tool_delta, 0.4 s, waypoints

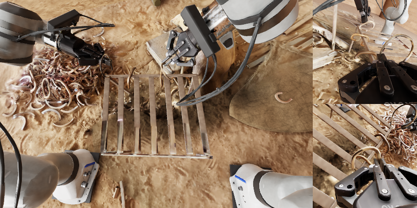R 19 423 301, -69 70 -15, -53 -36 77, 10. L -200 444 322, 91 21 -37, -28 -36 -89, 4. Camera 702, -4 95 32, 100 4 0

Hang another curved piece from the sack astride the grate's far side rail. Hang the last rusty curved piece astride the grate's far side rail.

R474488513498501503490 L470486512500500500496
